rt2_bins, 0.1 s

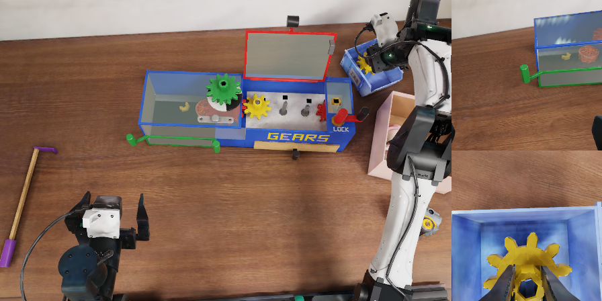R 599 -377 58, 47 14 -87, 31 -95 2, 20. L 225 241 170, 96 -3 -29, -7 -99 -13, 99. Camera 28 23 885, 37 -1 -93, -5 -100 -1

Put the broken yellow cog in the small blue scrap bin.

0 128 128 127 128 128 128 237 128 128 128 128 128 128 1
